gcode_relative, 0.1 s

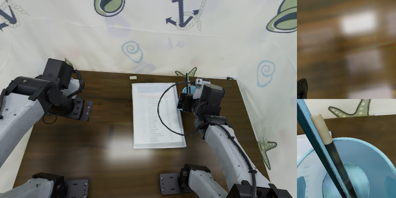R 320 -281 112, 74 -10 -66, -13 -99 0, 87. L 253 177 138, 24 -5 -97, -18 -98 0, 97. Camera -3 -5 706, 47 -14 -87, -7 -99 12

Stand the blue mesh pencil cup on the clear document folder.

T1 G91 G1 X-1.3 Y12.3 Z-0.2 A-0.1 B-0.3 C1.4 S80.2
T2 G91 G1 X0.0 Y0.0 Z0.0 A0.0 B0.0 C0.0 S98.0
